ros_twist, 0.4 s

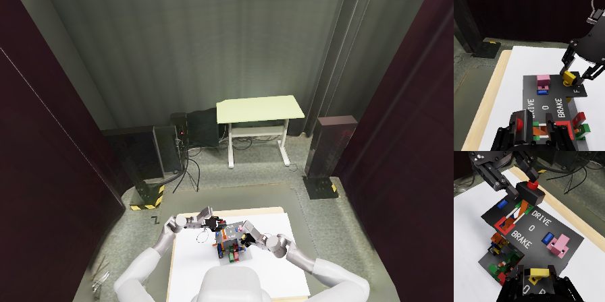R 410 -92 206, 47 55 -69, 76 -65 0, 34. L 485 29 239, 14 -86 -50, -99 -15 -1, 43. Camera -55 -9 1386, 71 -2 -71, -6 -100 -3

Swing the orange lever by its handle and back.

right_twist: {linear: {x: 0.000, y: 0.000, z: 0.000}, angular: {x: 0.00, y: 0.00, z: 0.00}}
right_gripper: {position: 0.000}
left_twist: {linear: {x: 0.021, y: 0.004, z: 0.018}, angular: {x: 0.00, y: 0.01, z: 0.00}}
left_gripper: {position: 0.042}
